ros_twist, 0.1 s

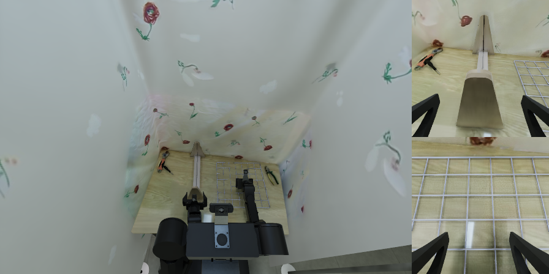R 438 -212 73, 69 0 -73, 0 -100 0, 73. L 287 126 187, 96 5 -26, 5 -100 0, 99. Camera -115 67 1217, 65 0 -76, 1 -100 1

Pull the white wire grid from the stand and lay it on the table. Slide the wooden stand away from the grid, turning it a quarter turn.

right_twist: {linear: {x: -0.001, y: 0.002, z: 0.007}, angular: {x: 0.00, y: 0.00, z: 0.00}}
right_gripper: {position: 0.074}
left_twist: {linear: {x: 0.000, y: 0.000, z: 0.000}, angular: {x: 0.00, y: 0.00, z: 0.00}}
left_gripper: {position: 0.100}
